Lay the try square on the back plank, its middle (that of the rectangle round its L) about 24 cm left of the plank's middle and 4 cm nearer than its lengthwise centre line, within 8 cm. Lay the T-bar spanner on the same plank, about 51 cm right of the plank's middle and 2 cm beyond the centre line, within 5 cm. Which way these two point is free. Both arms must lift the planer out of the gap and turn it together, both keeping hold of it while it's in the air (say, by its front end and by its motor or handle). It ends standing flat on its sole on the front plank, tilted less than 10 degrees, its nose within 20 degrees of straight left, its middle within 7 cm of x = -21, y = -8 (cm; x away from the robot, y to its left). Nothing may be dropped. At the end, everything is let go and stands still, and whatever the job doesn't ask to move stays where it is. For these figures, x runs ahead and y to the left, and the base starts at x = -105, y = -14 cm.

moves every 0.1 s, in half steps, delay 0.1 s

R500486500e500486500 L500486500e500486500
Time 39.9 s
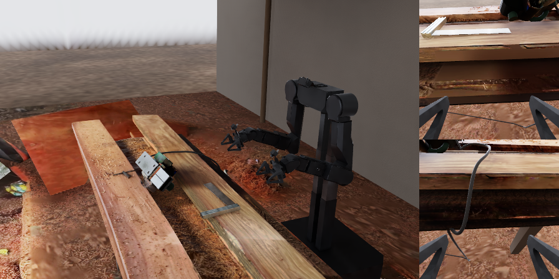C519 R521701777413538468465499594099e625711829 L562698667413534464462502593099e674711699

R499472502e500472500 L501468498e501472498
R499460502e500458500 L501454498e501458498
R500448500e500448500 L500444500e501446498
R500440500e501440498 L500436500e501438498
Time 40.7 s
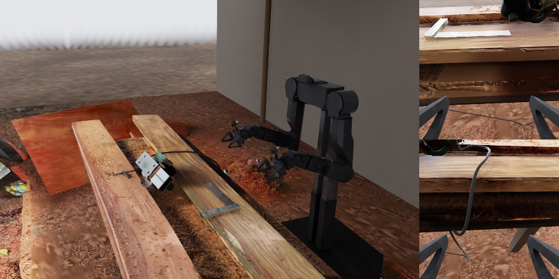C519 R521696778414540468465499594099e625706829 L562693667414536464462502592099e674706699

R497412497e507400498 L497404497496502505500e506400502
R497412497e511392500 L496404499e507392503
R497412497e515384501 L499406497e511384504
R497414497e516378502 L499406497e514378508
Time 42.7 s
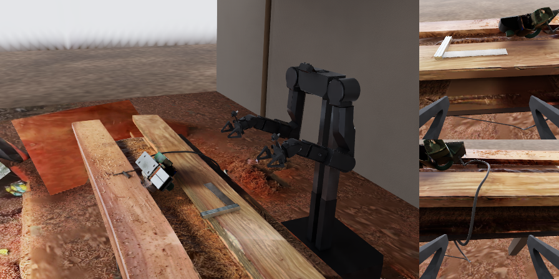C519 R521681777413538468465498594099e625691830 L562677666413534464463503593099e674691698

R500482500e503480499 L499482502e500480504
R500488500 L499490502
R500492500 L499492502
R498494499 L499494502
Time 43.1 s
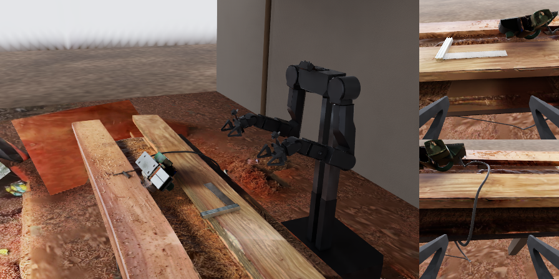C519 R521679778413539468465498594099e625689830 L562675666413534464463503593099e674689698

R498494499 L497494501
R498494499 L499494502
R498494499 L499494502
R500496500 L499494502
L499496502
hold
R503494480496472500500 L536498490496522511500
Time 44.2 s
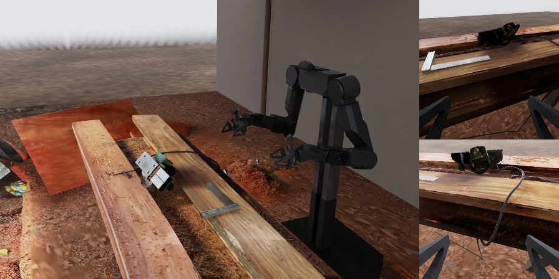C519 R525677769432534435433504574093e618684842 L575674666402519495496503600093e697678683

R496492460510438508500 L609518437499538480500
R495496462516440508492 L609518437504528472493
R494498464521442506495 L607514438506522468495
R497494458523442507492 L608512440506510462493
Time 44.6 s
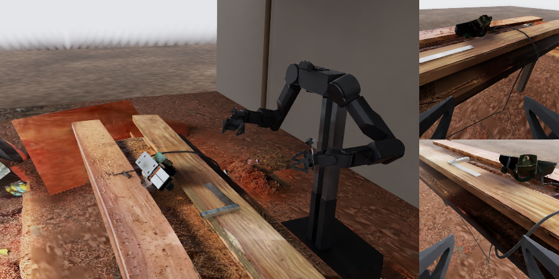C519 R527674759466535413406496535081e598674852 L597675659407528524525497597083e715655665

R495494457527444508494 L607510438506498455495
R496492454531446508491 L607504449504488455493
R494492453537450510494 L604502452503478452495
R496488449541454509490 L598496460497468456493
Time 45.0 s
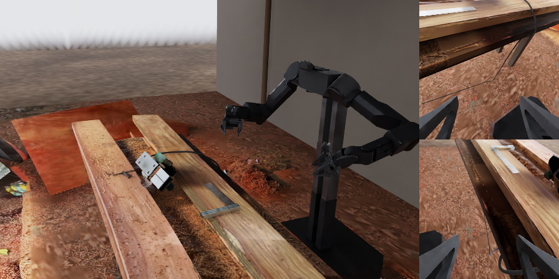C519 R530672749502552414401487490070e574661847 L620679648419554523516482597074e728634660

R500488442546456509493 L590486472493464461500
R505486431551460511488 L580480481492458471494
R509484420554466510492 L578488485487454472500
R512480412560478512485 L571486488483454477495
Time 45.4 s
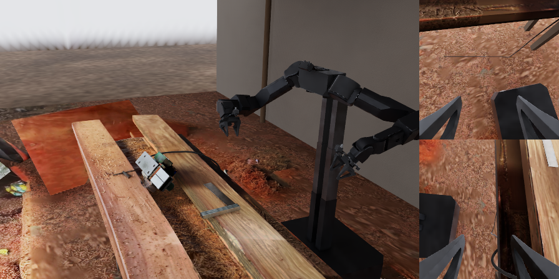C519 R531670738520578441410490457055e553643832 L640680639437577497479486597066e739624669

R510480410563488513490 L561482491479456481500
R509486441537492510495e465412412 L532486501488476491500
R500496477509498504500e486452469 L499486515
R483506521506504502500 L492488505
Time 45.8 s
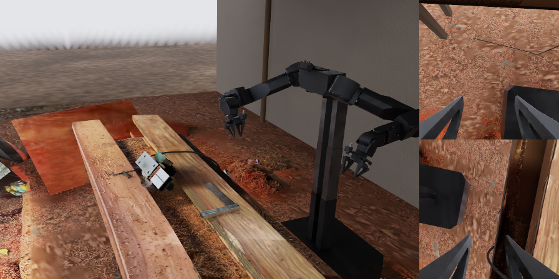C519 R536665720520593469416499445042e543625809 L653680636451583474453500588063e746626681

R485510522504504500500 L493490502
R491506512 L492490503
R495506507 L492490503
R496502505 L493492502
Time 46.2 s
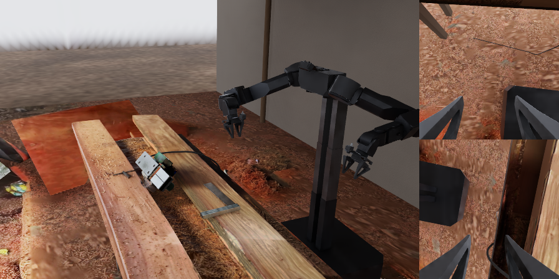C519 R534666722519594470416500446042e542624809 L653680636451583474453500588063e746626681

R496500505 L497494501
R496500505 L498496499
R497498503 L498496499
hold
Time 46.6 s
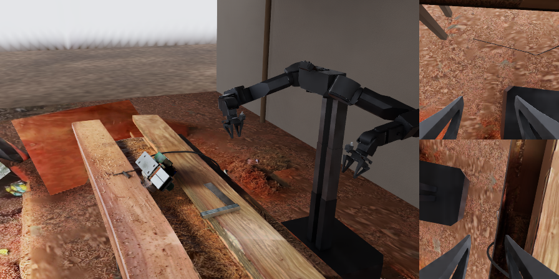C519 R534666723519594471415500447042e542624809 L653679636450583474453500588063e746626681

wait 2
B505500500
B510499500
B515499500
B519499500
B520498500
B521498499
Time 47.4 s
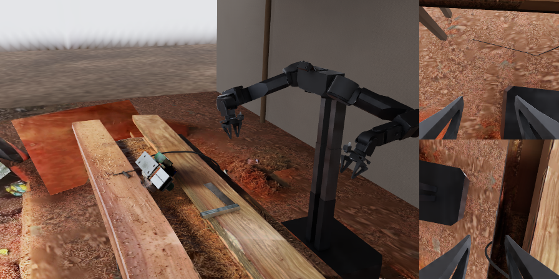C519 R531666722519594471415500447042e539624808 L650679635450583474453500588063e743626680

B521498499
B521498500
B521498500
B521498500
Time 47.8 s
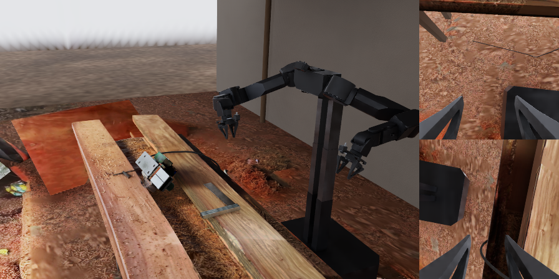C519 R526666720519594471415500447042e534624807 L645679634450583474453500588063e739626679

B521498500
B520498500
B520498500
B520498500
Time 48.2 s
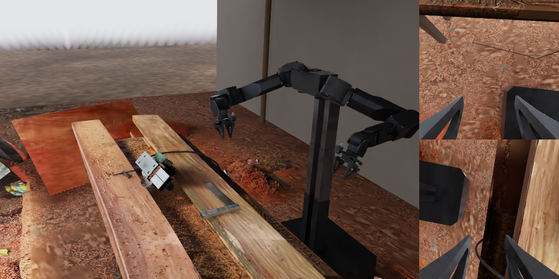C519 R521666719519594471415500447042e529624805 L640679632450583474453500588063e734626677

B521497500
B521497500
B521497500
B521498500
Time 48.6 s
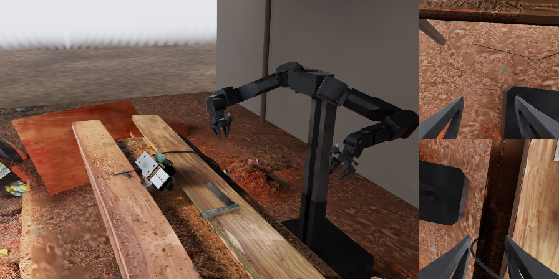C519 R517666718519594471415500447042e525624804 L635679631450583474453500588063e729626676

B521498500
B521498500
B521498500
B521498500
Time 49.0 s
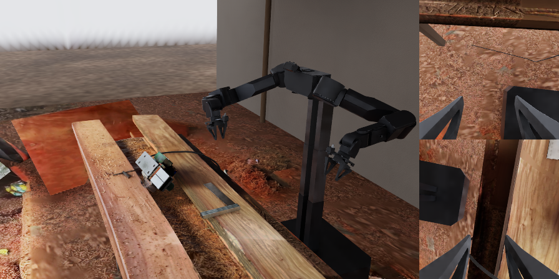C519 R512666716519594471415500447042e520624803 L630679629450583474453500588063e724626674

B521498500
B521498500
B521498500
B521497500
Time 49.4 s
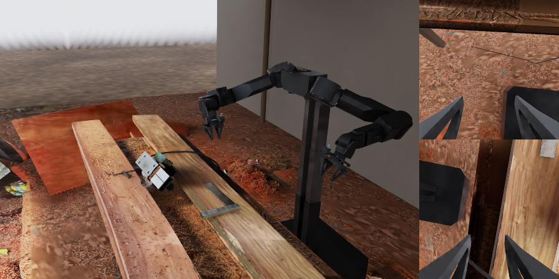C519 R507666715519594471415500447042e515624801 L626679628450583474453500588063e719626673

B521497500
B521497500
B520498500
B520498500
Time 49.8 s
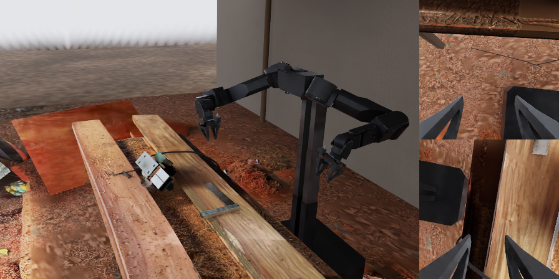C519 R502666713519594471415500447042e510624800 L621679627450583474453500588063e714626672

B520498500
B521498500
B521498500
B521498500
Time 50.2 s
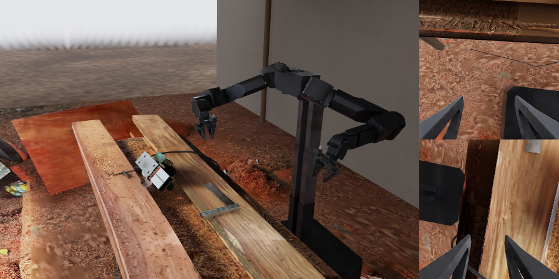C519 R497666712519594471415500447042e506624798 L616679625450583474453500588063e710626670

B521498500
B521498500
B521498500
B521497500
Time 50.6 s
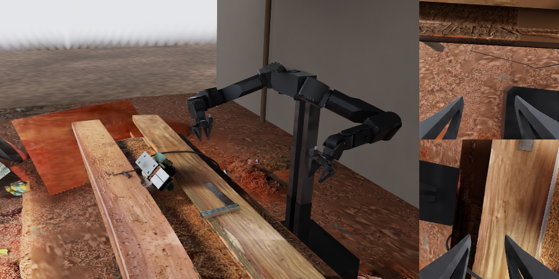C519 R493666710519594471415500447042e501624797 L611679624450583474453500588063e705626669

B521497500
B521497500
B521498500
B521498500
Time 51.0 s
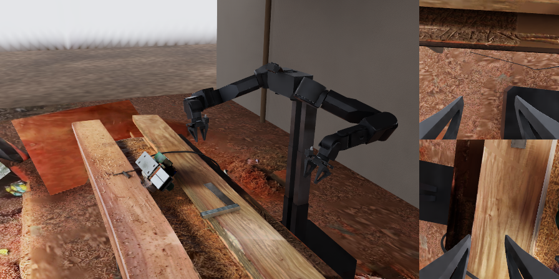C519 R488666709519594471415500447042e496624795 L606679622450583474453500588063e700626667

B520498500
B520498500
B520498500
B521498500
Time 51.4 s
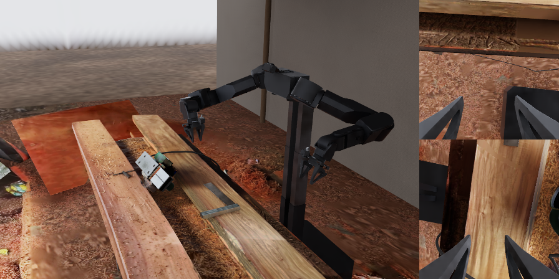C519 R483666708519594471415500447042e491624794 L602679621450583474453500588063e695626666

B521498500
B521498500
B521497500
B521497500
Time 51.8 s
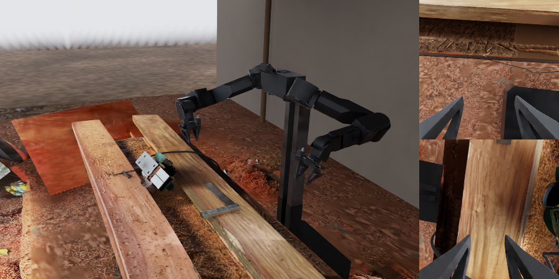C519 R478666706519594471415500447042e486624793 L597679619450583474453500588063e690626664

B521497500
B521498500
B521498500
B521498500
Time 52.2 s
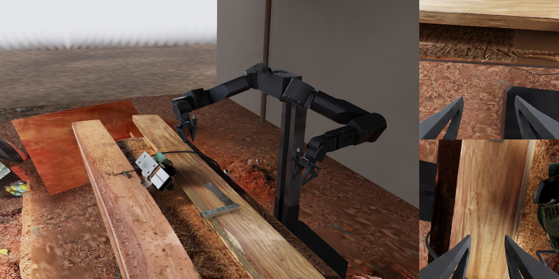C519 R473666705519594471415500447042e481624791 L592679618450583474453500588063e686626663

B521498500
B521498500
B520498500
B520498500
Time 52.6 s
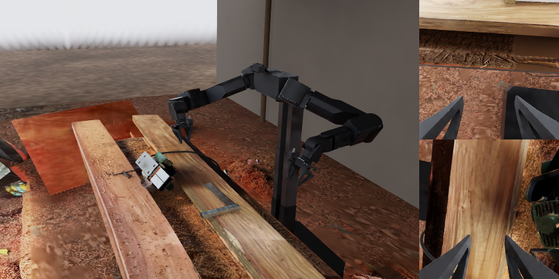C519 R468666703519594471415500447042e477624790 L587679617450583474453500588063e681626662

B520498500
B521498500
B521497500
B521497500
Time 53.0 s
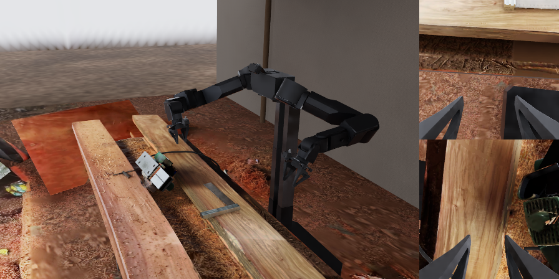C519 R464666702519594471415500447042e472624788 L582679615450583474453500588063e676626660

B521497500
B521498500
B521498500
B521498500
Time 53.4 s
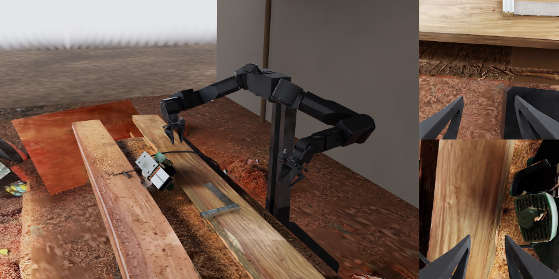C519 R459666701519594471415500447042e467624787 L577679614450583474453500588063e671626659

B521498500
B521498500
B520498500
B520498500
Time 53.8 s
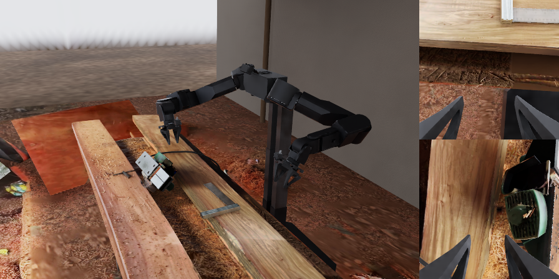C519 R454666699519594471415500447042e462624786 L573679612450583474453500588063e666626657

B520498500
B521498500
B521498500
B521497500
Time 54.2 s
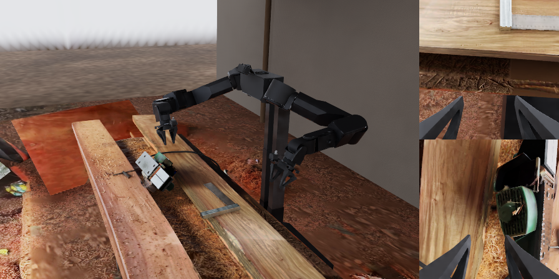C519 R449666698519594471415500447042e457624784 L568679611450583474453500588063e662626656

B521497500
B521497500
B521498500
B521498500
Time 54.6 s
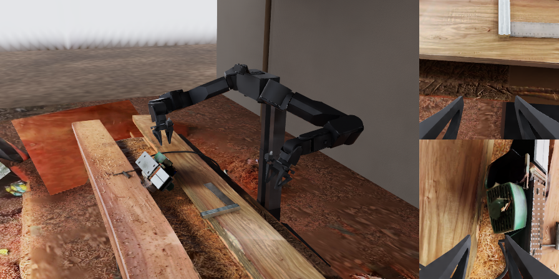C519 R444666696519594471415500447042e452624783 L563679610450583474453500588063e657626655

B521498500
B521498500
B521498500
B521498500
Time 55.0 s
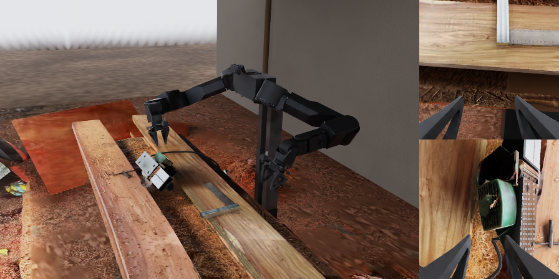C519 R440666695519594471415500447042e448624781 L558679608450583474453500588063e652626653

B521498500
B521498500
B520497500
B520497500
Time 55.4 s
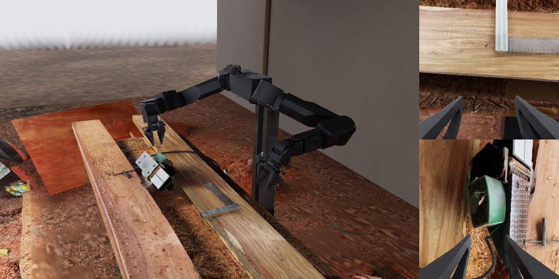C519 R435666693519594471415500447042e443624780 L553679607450583474453500588063e647626652

B520497500
B521498500
B521498500
B521498500
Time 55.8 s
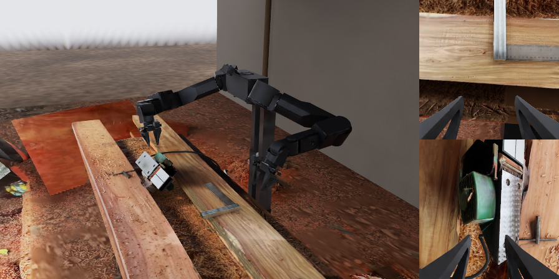C519 R430666692519594471415500447042e438624779 L549679605450583474453500588063e642626650

B521498500
B521498500
B521498500
B521498500
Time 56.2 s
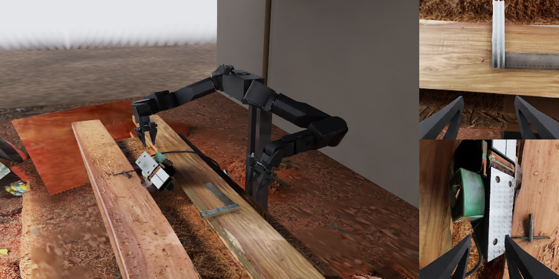C519 R425666691519594471415500447042e433624777 L544679604450583474453500588063e637626649

B521498500
B521498500
B521497500
B521497500
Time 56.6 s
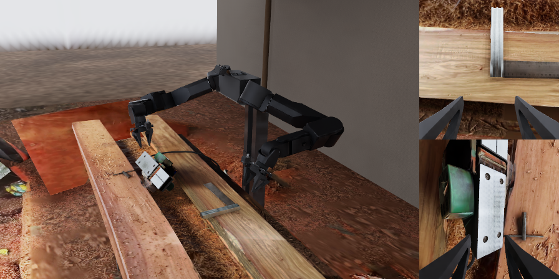C519 R420666689519594471415500447042e428624776 L539679602450583474453500588063e633626648

B521497500
B521498500
B521498500
B520498500
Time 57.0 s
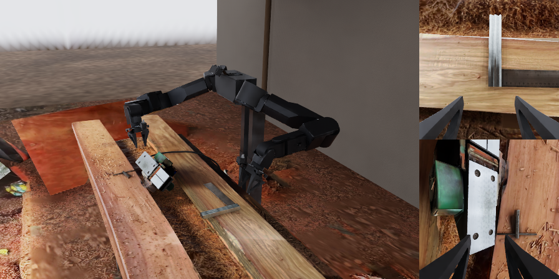C519 R415666688519594471415500447042e424624774 L534679601450583474453500588063e628626646

B520498500
B520498500
B521498500
B521498500
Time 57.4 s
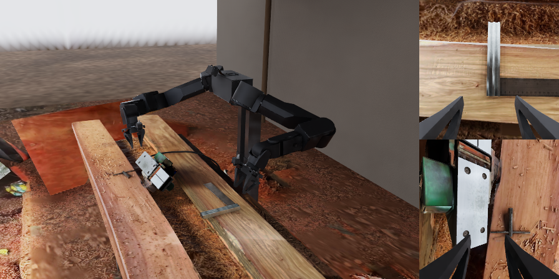C519 R411666686519594471415500447042e419624773 L529679600450583474453500588063e623626645

B521498500
B521498500
B521497500
B521497500
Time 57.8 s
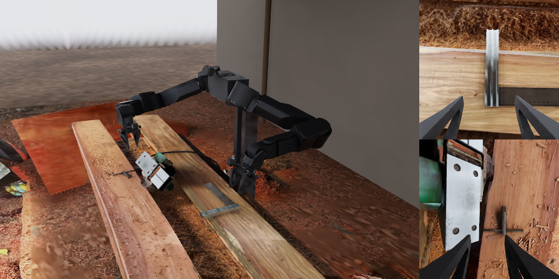C519 R406666685519594471415500447042e414624771 L525679598450583474453500588063e618626643

B521497500
B521498500
B521498500
B521498500
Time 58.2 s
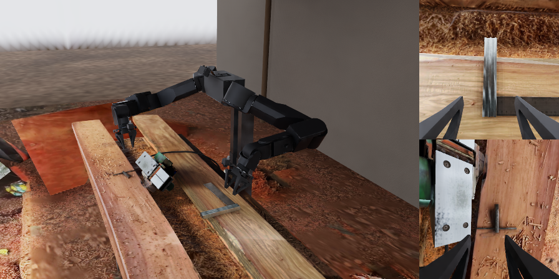C519 R401666684519594471415500447042e409624770 L520679597450583474453500588063e613626642

B521498500
B516498500
B511498500
B506499500
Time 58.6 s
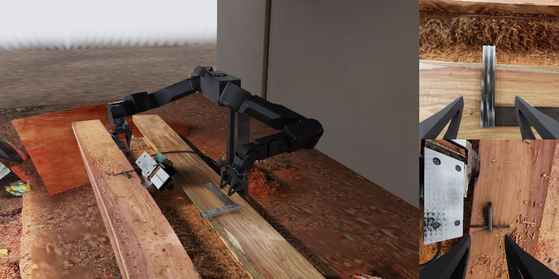C519 R396666682519594471415500447042e405624769 L515679596450583474453500588063e609626641

hold
hold
hold
R497526501509500505500 L499512497501500496500
R497552503517500511500 L497524497502500494500
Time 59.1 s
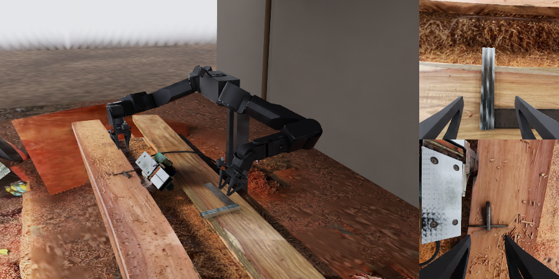C519 R395667682518594471415500447042e404624768 L514679595450583474453500588063e608626640

R496570505523502513500 L495534496503502493500
R508576497522500511500e499484463 L496538494505502493500
R508574497522498509500e496474460 L498538489503500493500
R492568510530498518500 L499538487504500491500
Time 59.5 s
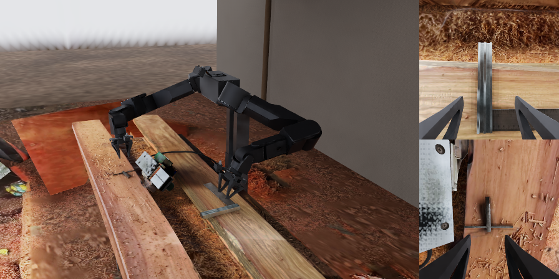C519 R396680683511598484415501448042e404625764 L514684596453585477455500589063e606626637

R487556499522502515500 L497540490505500491500
R499562497521500512500 L498538489503500493500
R500542500514500508500e502490467 L500526489
R507524503506500500500e499486485 L501514492
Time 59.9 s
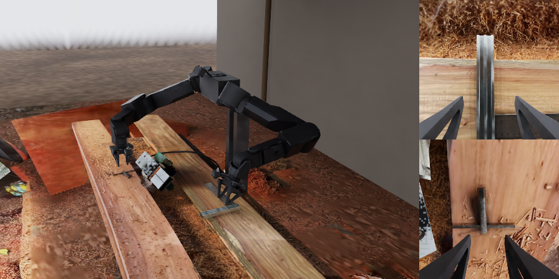C519 R394691683500600497415499448042e405624757 L513690596457588479456499590063e604628634

R496506509 L501506492
R489490500 L498504493
R492490499 L500504494
R496494500 L498504493
